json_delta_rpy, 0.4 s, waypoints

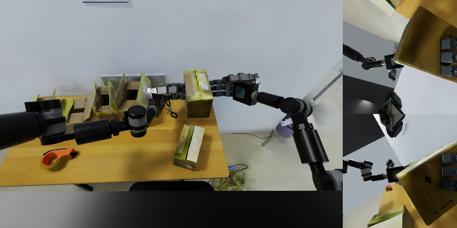R 619 -234 301, -26 94 22, -28 -29 91, 114, tips -110 -42 144, -161 -172 121, -135 -192 118, -108 -211 115. L 594 -52 275, -17 -96 23, 48 -28 -83, 114, tips -110 43 144, -159 170 121, -132 190 117, -107 211 114. Base. Head 0 54. Camera 42 2 860, 58 0 -81, 0 -100 0

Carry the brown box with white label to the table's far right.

{"right": {"position": {"x": 5.0, "y": -5.0, "z": -20.0}, "rotation": {"roll": -0.7, "pitch": 0.1, "yaw": 2.4}, "thumb": {"thumb_x": 0.7, "thumb_y": -0.3, "thumb_z": -0.1}, "index": {"index_x": -0.1, "index_y": -0.4, "index_z": 1.2}, "middle": {"middle_x": -0.1, "middle_y": -0.1, "middle_z": -0.1}, "ring": {"ring_x": -0.3, "ring_y": -0.4, "ring_z": -0.1}}, "left": {"position": {"x": 5.0, "y": -5.0, "z": -20.0}, "rotation": {"roll": 0.2, "pitch": -0.4, "yaw": 0.0}, "thumb": {"thumb_x": 0.5, "thumb_y": 0.3, "thumb_z": -0.1}, "index": {"index_x": 0.2, "index_y": -0.1, "index_z": 0.6}, "middle": {"middle_x": 0.3, "middle_y": -0.3, "middle_z": 0.7}, "ring": {"ring_x": 0.2, "ring_y": -0.1, "ring_z": 0.9}}, "head": {"pan": 0.0, "tilt": -0.1}}
